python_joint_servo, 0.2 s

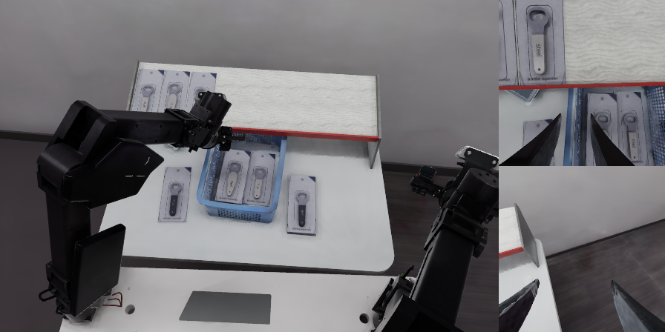R joints -32 46 23 -8 -8 -4, 258 -443 205, 78 -35 -52, -41 -91 -1, 88. L joints -34 111 71 -16 -18 -25, 416 81 115, 58 -5 -81, -7 -100 2, 35. Camera -215 -36 943, 55 2 -83, 5 -100 1
right.servo_j([-0.561, 0.796, 0.405, -0.137, -0.138, -0.062])
right.gripper.move(0.088)
left.servo_j([-0.585, 1.931, 1.238, -0.277, -0.317, -0.439])
left.gripper.move(0.035)

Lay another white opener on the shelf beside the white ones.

left.servo_j([-0.713, 1.938, 1.176, -0.331, -0.341, -0.568])
left.gripper.move(0.036)
